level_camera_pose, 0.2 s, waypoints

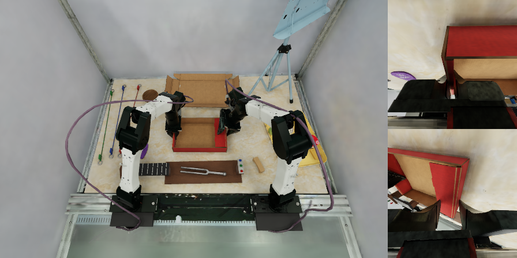R 107 900 493, -40 91 12, 92 40 0, 48. L -140 942 490, 0 100 -7, 100 0 -3, 8. Camera 960, -4 87 50, 100 4 0
R527725373460591512592540500048 L465736373500600493600500497008

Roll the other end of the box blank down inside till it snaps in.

R527731372480597510598521496041 L465736373501600494600499497000
